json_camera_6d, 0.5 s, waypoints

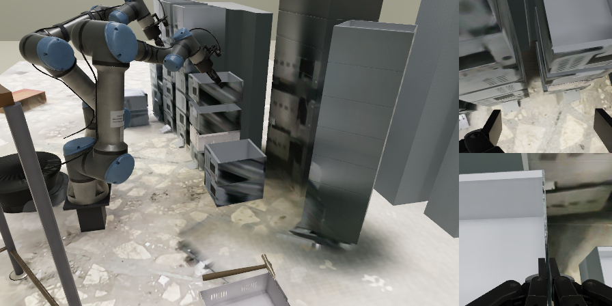R -40 -329 1621, 56 59 59, 35 47 -81, 5. L -314 -487 1693, 44 74 51, 23 46 -86, 88. Camera 910, 3 -89 -45
{"right": {"position": [-0.040, -0.329, 1.621], "rotation": [0.754, -0.655, -0.055, 0.352, 0.473, -0.808], "gripper": 0.005}, "left": {"position": [-0.314, -0.487, 1.693], "rotation": [0.869, -0.494, -0.037, 0.227, 0.463, -0.857], "gripper": 0.088}}

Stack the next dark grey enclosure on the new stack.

{"right": {"position": [0.015, -0.244, 1.478], "rotation": [0.753, -0.655, -0.059, 0.351, 0.476, -0.806], "gripper": 0.000}, "left": {"position": [-0.314, -0.487, 1.693], "rotation": [0.869, -0.494, -0.037, 0.227, 0.463, -0.857], "gripper": 0.088}}
